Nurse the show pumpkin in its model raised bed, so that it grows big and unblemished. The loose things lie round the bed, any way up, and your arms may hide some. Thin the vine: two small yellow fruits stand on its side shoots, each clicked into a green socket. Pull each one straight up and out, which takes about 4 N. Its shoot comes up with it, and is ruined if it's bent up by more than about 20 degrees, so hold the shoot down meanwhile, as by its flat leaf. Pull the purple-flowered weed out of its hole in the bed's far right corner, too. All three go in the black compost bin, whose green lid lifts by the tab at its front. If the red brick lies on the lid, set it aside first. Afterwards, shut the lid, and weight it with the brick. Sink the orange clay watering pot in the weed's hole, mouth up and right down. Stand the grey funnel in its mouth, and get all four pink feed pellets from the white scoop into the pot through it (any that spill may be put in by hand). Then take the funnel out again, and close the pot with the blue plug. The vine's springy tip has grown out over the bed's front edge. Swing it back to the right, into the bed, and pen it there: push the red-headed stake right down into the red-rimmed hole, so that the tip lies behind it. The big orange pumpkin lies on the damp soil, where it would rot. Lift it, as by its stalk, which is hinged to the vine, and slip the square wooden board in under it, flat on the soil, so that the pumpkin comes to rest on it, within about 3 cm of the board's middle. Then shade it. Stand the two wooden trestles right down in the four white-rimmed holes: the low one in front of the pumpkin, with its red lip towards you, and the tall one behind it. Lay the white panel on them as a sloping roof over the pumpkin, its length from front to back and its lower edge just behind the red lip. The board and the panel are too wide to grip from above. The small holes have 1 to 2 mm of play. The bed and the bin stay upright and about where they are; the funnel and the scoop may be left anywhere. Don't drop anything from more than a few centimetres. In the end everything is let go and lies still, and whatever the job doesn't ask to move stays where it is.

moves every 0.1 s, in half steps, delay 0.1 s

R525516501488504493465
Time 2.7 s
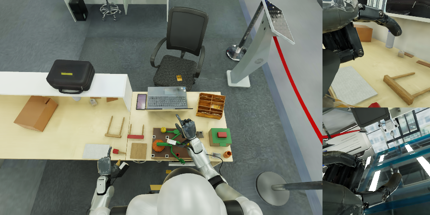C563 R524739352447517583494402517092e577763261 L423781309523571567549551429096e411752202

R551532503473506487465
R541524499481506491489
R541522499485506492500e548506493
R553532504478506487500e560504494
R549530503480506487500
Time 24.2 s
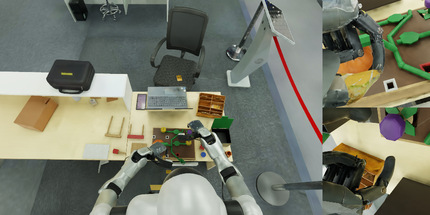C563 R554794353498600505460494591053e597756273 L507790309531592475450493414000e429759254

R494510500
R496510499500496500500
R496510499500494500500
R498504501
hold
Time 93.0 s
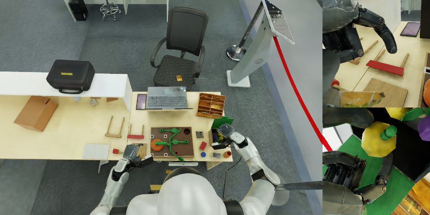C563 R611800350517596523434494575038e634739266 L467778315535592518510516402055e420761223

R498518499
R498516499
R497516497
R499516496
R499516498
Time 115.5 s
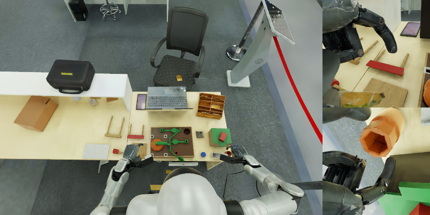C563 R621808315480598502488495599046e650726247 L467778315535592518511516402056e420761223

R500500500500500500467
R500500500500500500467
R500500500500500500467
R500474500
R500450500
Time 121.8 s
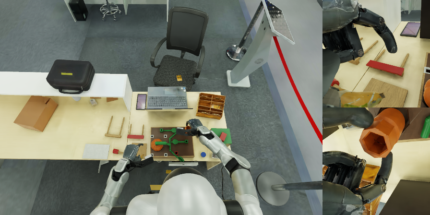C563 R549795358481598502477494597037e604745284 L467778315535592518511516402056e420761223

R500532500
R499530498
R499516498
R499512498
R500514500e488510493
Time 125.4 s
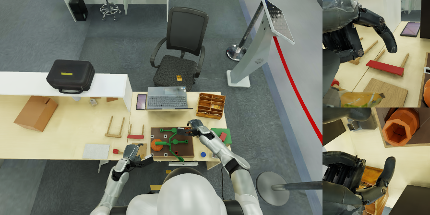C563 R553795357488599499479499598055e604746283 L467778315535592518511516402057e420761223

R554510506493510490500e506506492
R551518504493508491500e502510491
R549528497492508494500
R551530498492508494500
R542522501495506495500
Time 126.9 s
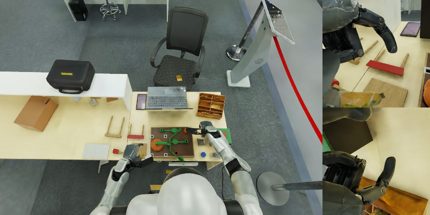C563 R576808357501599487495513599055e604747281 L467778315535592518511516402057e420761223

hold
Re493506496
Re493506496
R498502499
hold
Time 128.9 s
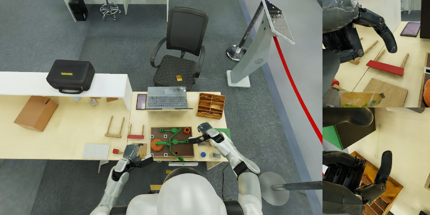C563 R575804351515599500451508587039e616744278 L467778315535592518511516402057e420761223

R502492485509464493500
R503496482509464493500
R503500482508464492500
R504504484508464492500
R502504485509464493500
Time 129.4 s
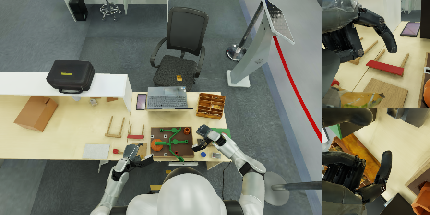C563 R575803347519597513425506566039e622741277 L467778315535592518511516402057e420761223

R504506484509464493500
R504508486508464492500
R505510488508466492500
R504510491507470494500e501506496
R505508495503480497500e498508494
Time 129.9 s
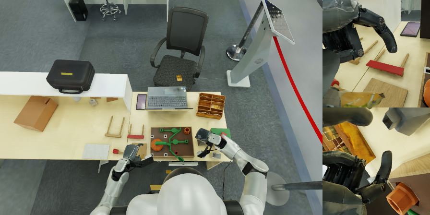C563 R574805343519595527408508538039e624739277 L467778315535592518511516402057e420761223

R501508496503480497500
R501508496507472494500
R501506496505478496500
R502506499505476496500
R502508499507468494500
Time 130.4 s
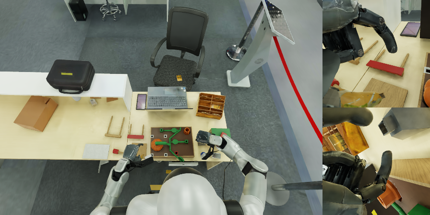C563 R575807341516593533403509520039e624739277 L467778315535592518511516402057e420761223

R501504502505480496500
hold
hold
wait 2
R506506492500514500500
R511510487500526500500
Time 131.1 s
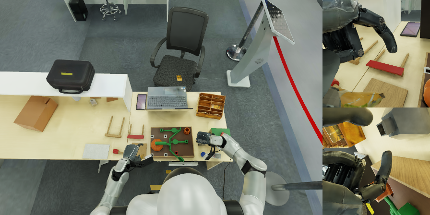C563 R575808341513591538401511507039e623738279 L467778315535592518511516402057e420761223

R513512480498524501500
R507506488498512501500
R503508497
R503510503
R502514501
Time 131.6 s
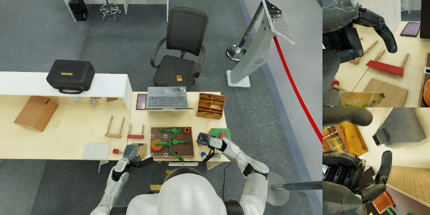C563 R577810339519591536403512521039e625740275 L467778315535592518511516402057e420761223

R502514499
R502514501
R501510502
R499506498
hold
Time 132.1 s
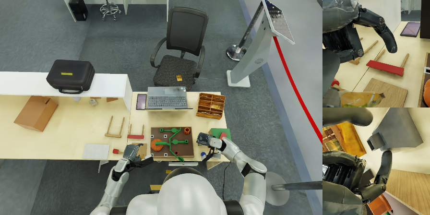C563 R577813340519591536403511521039e623741276 L467778315535592518511516402057e420761223

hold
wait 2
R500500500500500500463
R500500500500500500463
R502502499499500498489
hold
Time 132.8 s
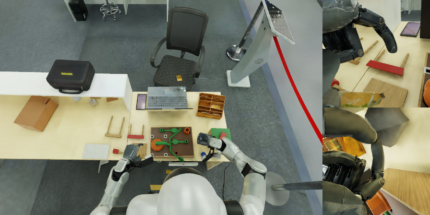C563 R577813340519591536403511521000e623741276 L467778315535592518511516402057e420761223

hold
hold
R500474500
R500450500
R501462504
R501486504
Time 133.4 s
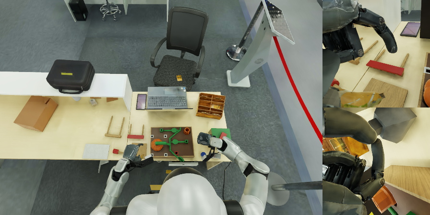C563 R577808339519592536403512521000e626739275 L467778315535592518511516402057e420761223

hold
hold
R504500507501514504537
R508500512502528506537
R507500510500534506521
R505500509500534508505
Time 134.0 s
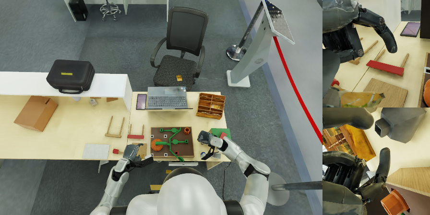C563 R578807342522592534406509534031e626740274 L467778315535592518511516402057e420761223

R503500510502532508500
R500500506500532508500
R498498507500532508500
R500498506502532506500
R499498504502532508500
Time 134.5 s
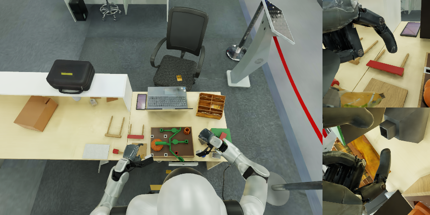C563 R580807344525593527421504561032e625743271 L467778315535592518511516402057e420761223

R499500504500532508500
R499504502500534508500
R497504503500534508500
R498510501500530506500
R499512502500530506500
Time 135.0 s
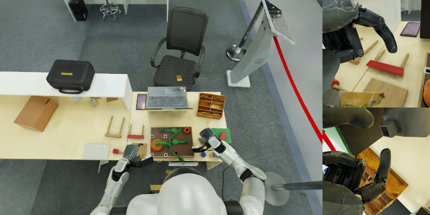C563 R581807345527594520444498583032e622747269 L467778315535592518511516402057e420761223

R498510501499520504500
R498504499501506502500
hold
hold
hold
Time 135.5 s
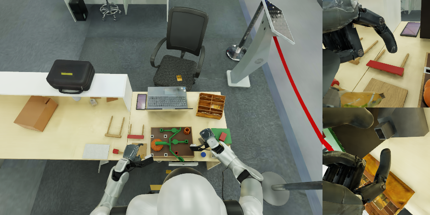C563 R581809345526595517453497588032e620750268 L467778315535592518511516402057e420761223

hold
R502506501
R502512501499500502500
R502514501
R500514500
R502514499
R502514499499500502500
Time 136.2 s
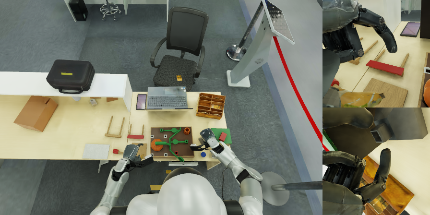C563 R582811346525595517454497589033e619750268 L467778315535592518511516402057e420761223

R500510500
R500504500
hold
hold
hold
R500502500500500500465
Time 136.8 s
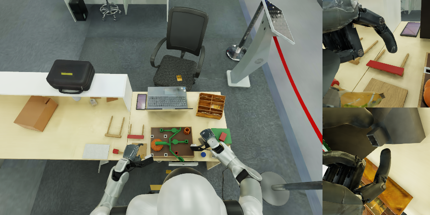C563 R582813346525596516454497589033e618751268 L467778315535592518511516402057e420761223

R500502500500500500465
R498500499500500500488
R499500498500500500488
R499502498500500500488
R500476500
R499450498
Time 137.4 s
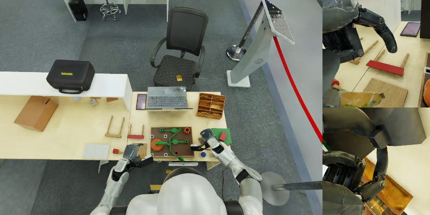C563 R582812345524596516454497588015e619750268 L467778315535592518511516402057e420761223

R503462503
R504486505
R502496501
R502498501
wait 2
R496478501497502513490 L507500504500498492520
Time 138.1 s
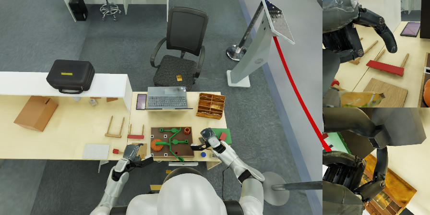C563 R582807345524596516453497588015e621749268 L467778315535592518511516402057e421762222

R489456499494504529490 L514498506501498481520
R476448494493506533490 L517498508502496479511
R466452491491506534490 L514500506502496479500
R453456488493504533490 L516500506502496479500
R448458485495504533490 L514502506501496481500
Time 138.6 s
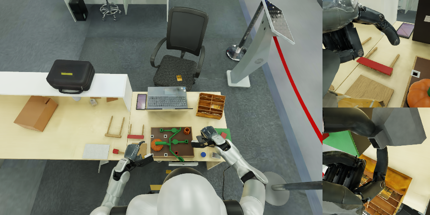C563 R576796344499600509459491591015e624748266 L471777317549585522515516402073e424762222

R461474488496502522490 L509502504501498487500
R459478488495502520490 L507500502501498487500
R444472486492504525490 L509500504502498485500
R446474486494504522490 L509500504501498487500
R446476486494504522490 L507500504501498487500
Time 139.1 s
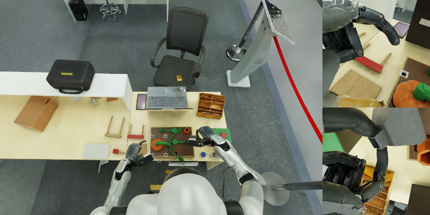C563 R564788341477597505465487593015e621751265 L474777318559577524519515403073e427763221

R439476484495502526490 L509500504502496485500
R439476484494502524490 L509502504502496485500
R439480484494504524490e459528487 L509500504500498485500
R433480483495504526490e452530484 L507500504500498485500
R434484481494502524490 L507500504502498485500
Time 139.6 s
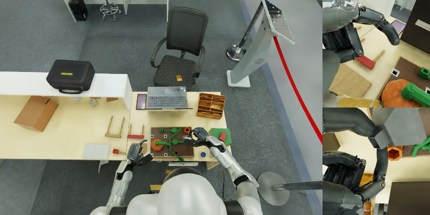C563 R549783338456590501472485595015e613756263 L476777319568568526523514404073e431763220

R435484483494504524490 L509500504502496485500
R431486484493504527490 L509500504502496485500
R435488483492502525490 L509500504500498485500
R437490484492504525490 L508502506500498485500
R431492484493506527490e439522475 L510500506502496485500
